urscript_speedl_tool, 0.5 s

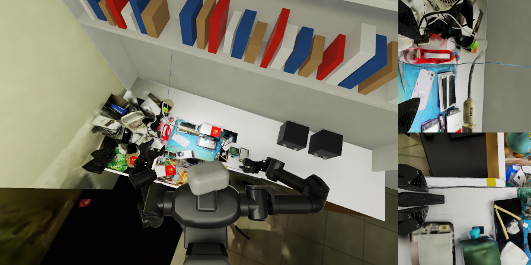R 342 1355 176, -33 94 9, 29 0 96, 23. L -304 1133 325, 26 59 77, 95 -2 -31, 92. Camera 1369, -1 94 33, 100 1 0

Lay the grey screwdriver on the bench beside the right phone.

speedl(in_tool([0.001, 0.003, 0.002, 0.00, 0.00, 0.00]), a=5) # right
rq_move(157) # right
speedl(in_tool([0.000, 0.000, 0.000, 0.00, 0.00, 0.00]), a=5) # left
rq_move(0) # left
